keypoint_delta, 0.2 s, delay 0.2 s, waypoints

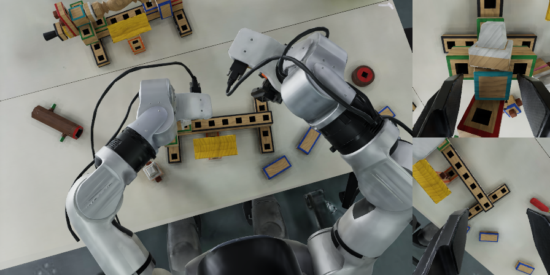R 99 568 195, -21 96 19, 48 -7 88, 50. L -77 709 158, -1 100 1, 10 1 -100, 50. Camera 834, 0 99 17, 100 0 0

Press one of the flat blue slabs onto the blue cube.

R523502514495499507511497508 L495444487495499494505500504
